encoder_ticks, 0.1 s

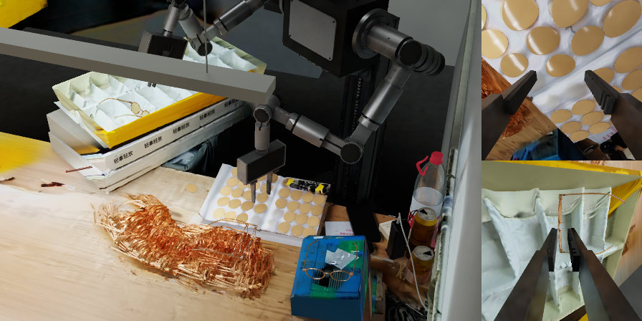R joints 151 -78 -93 -92 16 127 -88, 506 -332 313, 43 3 -90, 90 6 43, 12. L joints -121 -94 145 -87 -24 108 28, 410 168 107, 0 1 -100, -100 -5 0, 56. Camera 1309 1298 1375, -46 -64 -62, -81 59 0
3768,1156,988,997,2233,3495,1049,12,667,975,3698,1061,1775,3278,2363,56

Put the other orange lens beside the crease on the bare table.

3762,1155,990,991,2235,3493,1051,11,667,975,3698,1060,1775,3278,2363,57
